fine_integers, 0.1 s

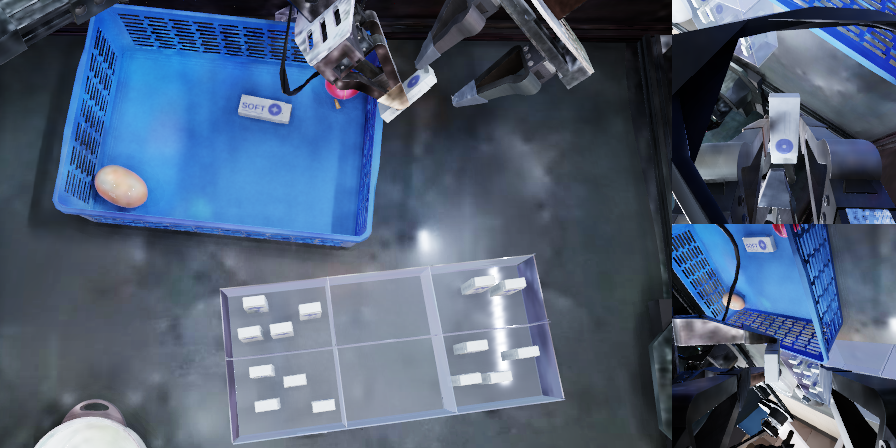R 277 -125 189, -29 69 -66, -40 -72 -57, 47. L 268 -83 173, -39 -71 -59, 82 3 -58, 19. Camera 1 0 729, 24 -4 -97, -1 -100 4
27677,-12547,18861,-23332,3528,5558,4719,26838,-8342,17275,16092,21632,-13560,1926

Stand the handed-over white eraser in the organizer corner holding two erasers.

27336,-11833,18736,-23222,3526,5530,3014,26028,-8912,17654,16261,21352,-13746,0
